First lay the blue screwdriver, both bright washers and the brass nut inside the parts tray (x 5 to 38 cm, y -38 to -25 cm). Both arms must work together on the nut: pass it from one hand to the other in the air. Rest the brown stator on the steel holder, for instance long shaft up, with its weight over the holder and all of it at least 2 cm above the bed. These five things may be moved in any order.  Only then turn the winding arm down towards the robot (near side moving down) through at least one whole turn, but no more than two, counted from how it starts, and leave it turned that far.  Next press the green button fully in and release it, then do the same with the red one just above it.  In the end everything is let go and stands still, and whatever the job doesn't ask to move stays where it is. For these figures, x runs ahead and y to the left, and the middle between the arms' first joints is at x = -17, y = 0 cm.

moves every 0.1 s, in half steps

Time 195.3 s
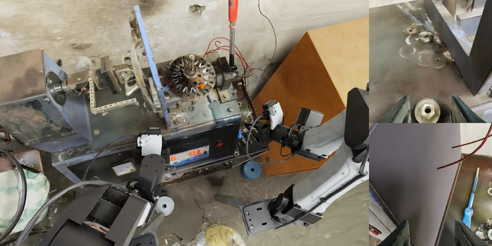C573 R558692309441560554578527556041 L474674297496543590600505502038

L494516499
L496516501
L496514501
L496514501
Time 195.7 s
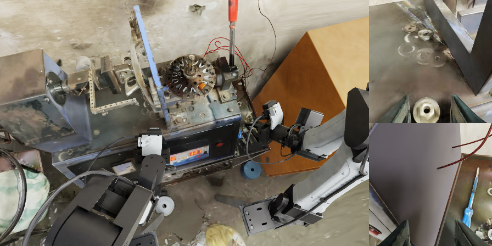C573 R558692309441560554578527556041 L474675298496542591600504502038

L495514497
L493514494
L493514494
L493514494
L493514494
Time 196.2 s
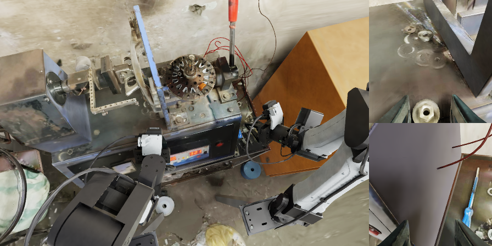C573 R558692309441560554578527556041 L474675298496541591600504502038

L493514494
L495514493
L495514493
L498512491
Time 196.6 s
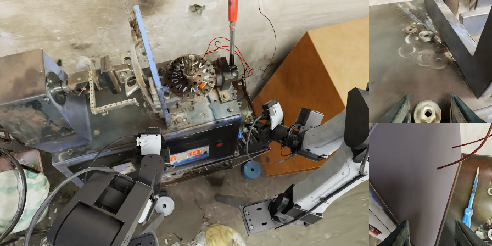C573 R558692309441560554578527556041 L474676298497541591600502503038

L498512491
L498512491
L498512491
L498512491495502503500
L497512493
L497512493
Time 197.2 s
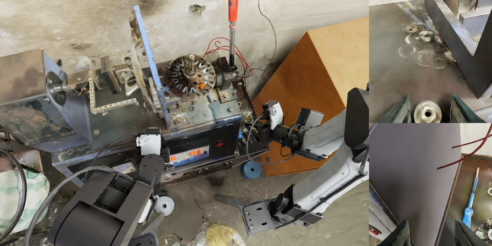C573 R558692309441560554578527556041 L474676298497541591600502503038

L497510493
L497510493
L497510493
L497510493495500503495
L497510493495500503495
